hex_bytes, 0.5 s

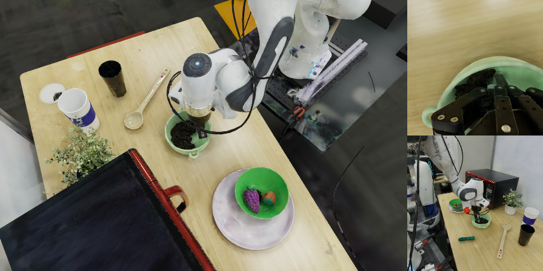R -19 914 477, 0 100 0, 21 0 -98, 0. Camera 940, -1 89 45, 100 1 0

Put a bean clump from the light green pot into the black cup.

8067FB802800800800FFF
